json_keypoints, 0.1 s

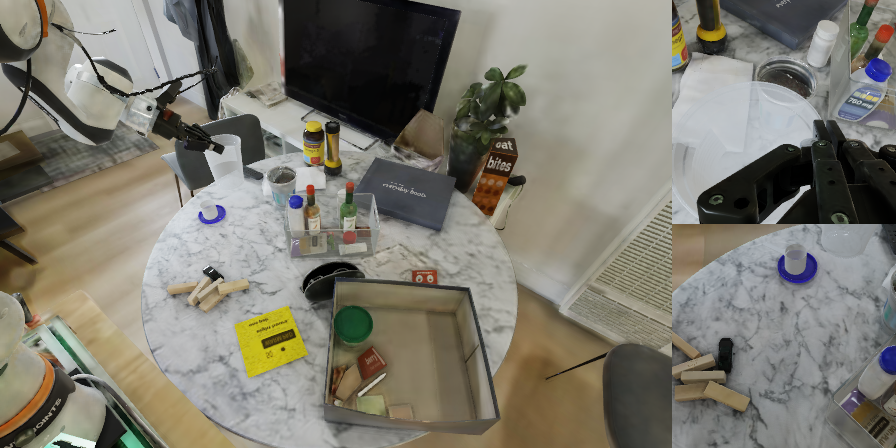R 588 272 241, 55 -61 -57, -67 -73 13, 5. Camera 135 -456 736, 58 41 -70, 59 -81 1
{"arm": {"points": [521.5, 344.8, 310.0, 596.2, 281.2, 239.8, 579.4, 262.7, 243.1]}}

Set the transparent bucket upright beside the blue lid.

{"arm": {"points": [540.1, 368.4, 268.6, 616.0, 305.1, 199.9, 601.7, 291.0, 200.0]}}
